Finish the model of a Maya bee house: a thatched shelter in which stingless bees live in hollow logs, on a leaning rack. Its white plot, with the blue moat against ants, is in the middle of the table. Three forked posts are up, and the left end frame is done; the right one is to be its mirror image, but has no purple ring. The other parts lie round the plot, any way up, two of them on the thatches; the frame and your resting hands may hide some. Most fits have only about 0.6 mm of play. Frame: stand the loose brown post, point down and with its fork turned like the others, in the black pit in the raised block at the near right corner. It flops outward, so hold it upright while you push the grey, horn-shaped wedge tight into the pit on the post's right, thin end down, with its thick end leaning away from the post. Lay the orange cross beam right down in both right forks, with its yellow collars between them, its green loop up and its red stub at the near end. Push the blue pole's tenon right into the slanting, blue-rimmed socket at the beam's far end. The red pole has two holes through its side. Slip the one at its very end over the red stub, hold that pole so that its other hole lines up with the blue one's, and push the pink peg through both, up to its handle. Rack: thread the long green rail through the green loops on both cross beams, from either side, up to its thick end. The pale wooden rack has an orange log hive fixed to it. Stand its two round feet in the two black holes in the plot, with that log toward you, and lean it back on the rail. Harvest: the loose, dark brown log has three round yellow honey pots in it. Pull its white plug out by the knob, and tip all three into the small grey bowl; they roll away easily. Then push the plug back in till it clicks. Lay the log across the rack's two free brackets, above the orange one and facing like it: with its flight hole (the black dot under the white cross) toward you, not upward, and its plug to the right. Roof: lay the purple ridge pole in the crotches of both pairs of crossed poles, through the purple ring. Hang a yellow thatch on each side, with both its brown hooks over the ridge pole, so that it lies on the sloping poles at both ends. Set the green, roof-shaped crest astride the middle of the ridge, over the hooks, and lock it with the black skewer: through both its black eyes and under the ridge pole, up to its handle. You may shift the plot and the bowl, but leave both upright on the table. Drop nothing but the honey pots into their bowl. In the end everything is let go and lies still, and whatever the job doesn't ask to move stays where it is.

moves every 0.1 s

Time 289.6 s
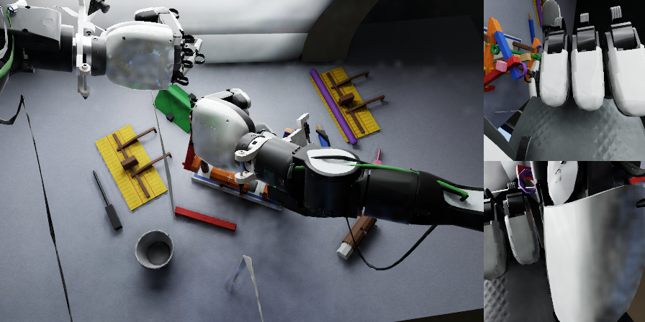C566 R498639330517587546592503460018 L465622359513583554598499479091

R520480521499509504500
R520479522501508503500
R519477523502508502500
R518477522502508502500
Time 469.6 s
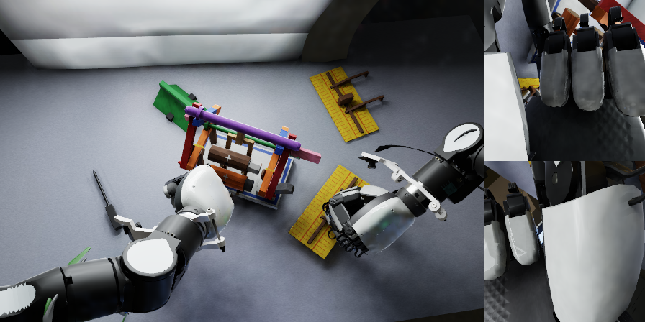C566 R537672305461587531563500578011 L467660296479597488552521583020

R501489502
R501496501
R500498500
R499498500
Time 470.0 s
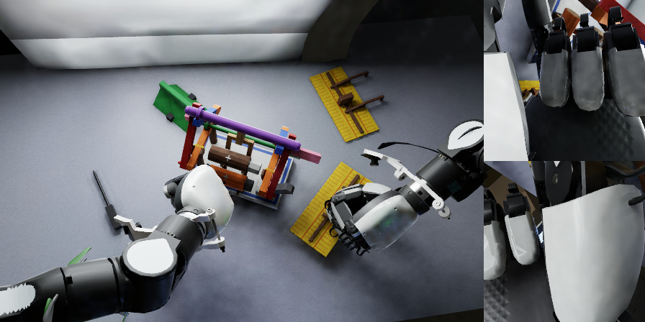C566 R537671305461587531562500578011 L467660296479597488552521583020

R499498500
R500498500
hold
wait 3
R498485498496501499494 L490493502501498499500
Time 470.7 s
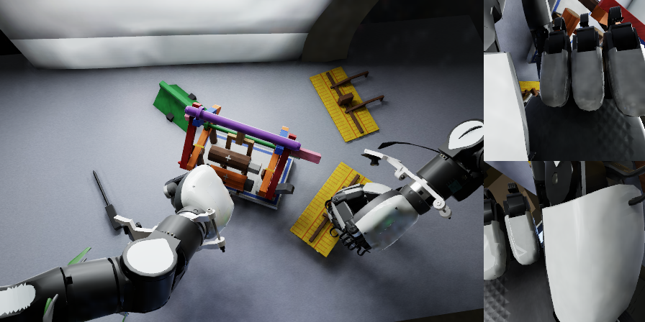C566 R537670305462588530563501578011 L467660296480597488552521583020

R497472495493502498494 L481487505501496498500
R496461493493502498494 L473484507502494499500
R499459491494503497494 L472484507502494500500
R499461491495503497494 L474486506502495500500
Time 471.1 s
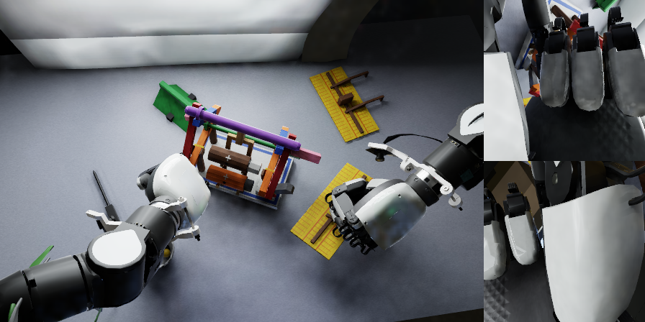C566 R536657302468593520566506575011 L457655299481598489547519586020

R500462489495504496494 L486492503501497499500
R499462487495506496494 L495496501
R499464487496506496494
R497465485497508496494 L502499499
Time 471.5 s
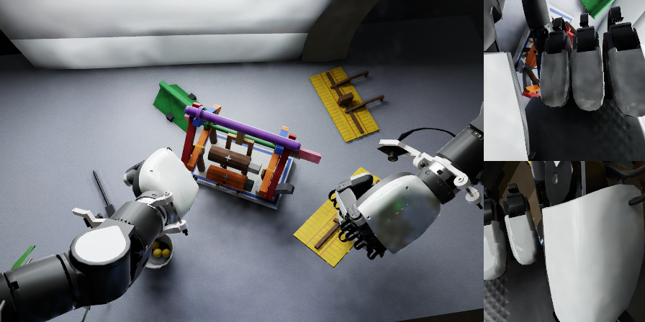C566 R536645296478597513573508568011 L454654299482598489545518588020

R495465484497511496494 L502500499
R495471487498509498494 L502500499
R492472489498511499494
R489472489496515498494
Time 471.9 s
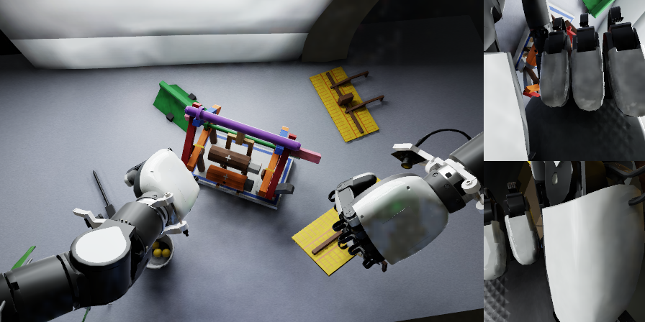C566 R535634290486599508584507555011 L455654299482598489545518587020

R484469496496517501494
R482470502496517503494
R483473515496517504494
R484474526495517504494
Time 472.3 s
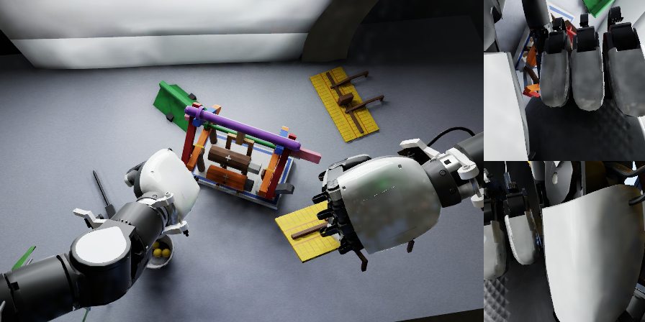C566 R529623291486599502594513532011 L455654299482598489545518587020

R490484521497510502494
R491488525498507502494
R492489530495509501494
R491489534495510501494
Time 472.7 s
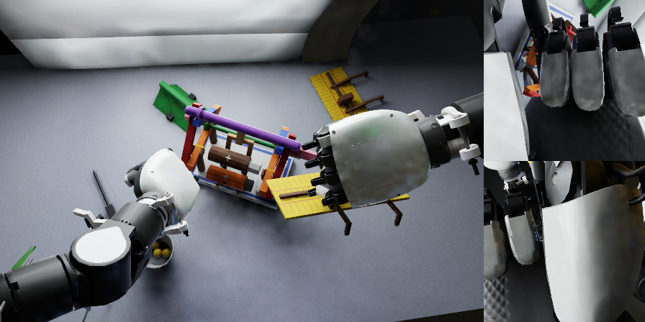C566 R526619300484599497597516518011 L455654299482598489545518587020

R491491537496509501494
R491494538495508500494
R491496540494508499494
R490500541494509498494
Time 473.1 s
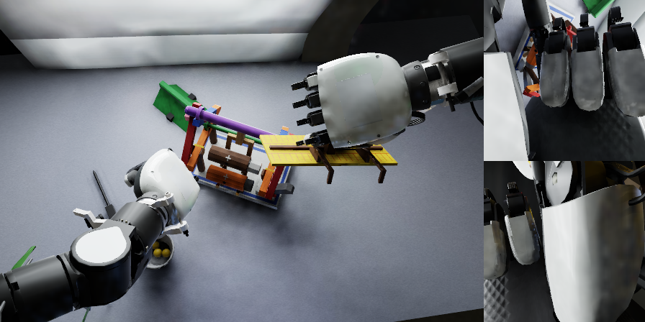C566 R524617314484598491598517505011 L455654299482598489545518587020

R490505541494508497494
R489508539494508496494
R487512536494508496494
R485515535494508496494
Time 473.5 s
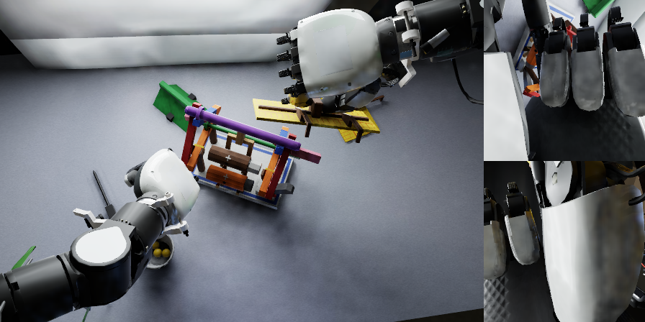C566 R520619328487598485599512492011 L455654299482598489545518587020

R484516533494508495494
R481520530495508495494
R477523527495508495494
R476525524495508496494
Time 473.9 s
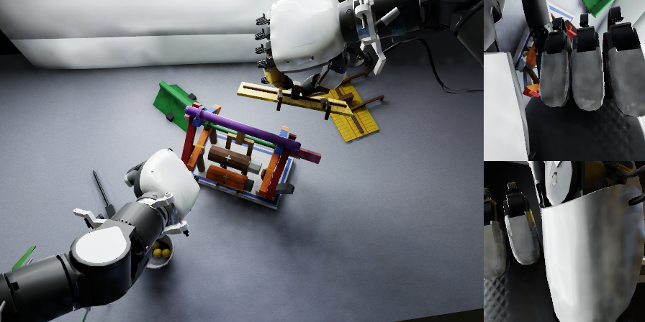C566 R515627339490597479598505480011 L455654299482598489545518587020

R474527520497508496494
R474528516497508496494
R476526512497506497494
R483517507498503498494
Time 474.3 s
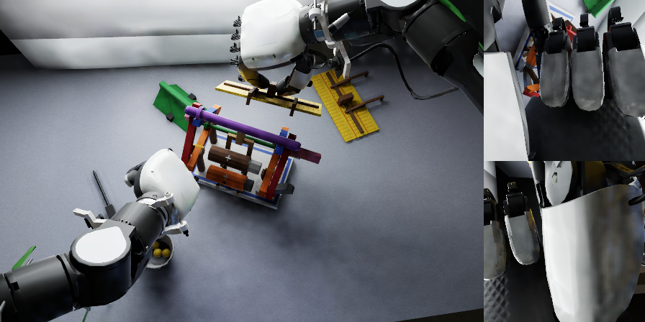C566 R507636344493597476596500471011 L455654299482598489545518587020

R485515503499503499494
R485513501499503499494
R487514501499503499494
R489512501500502499494
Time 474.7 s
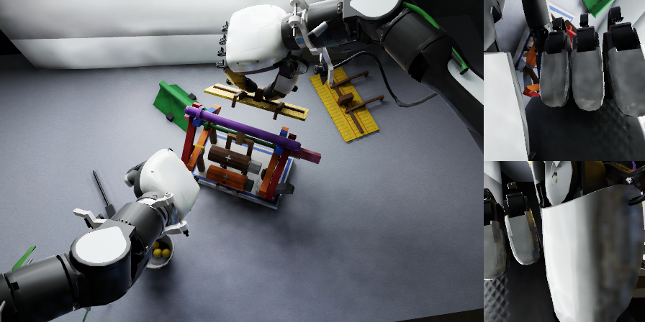C566 R502640345493597476594499467011 L455654299482598489545518587020

R491510501500502500494
R495506500
R497506498
R497505497
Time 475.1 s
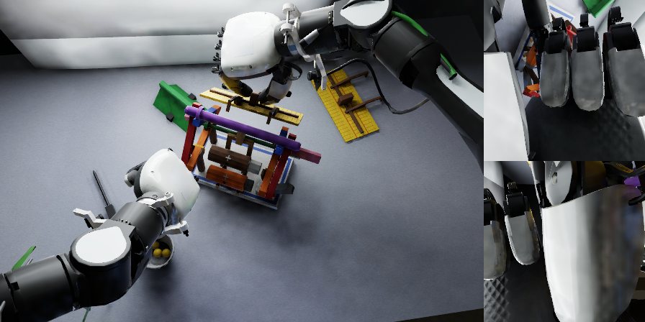C566 R501643345492597476594499466011 L455654299482598489545518587020

R498507495
R498507494
R500506496
R501504499
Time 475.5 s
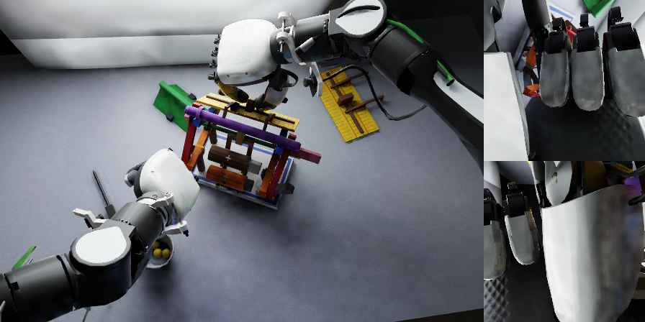C566 R499645343492597475594499466011 L455654299482598489545518587020

R501502500
hold
hold
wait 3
R498503498
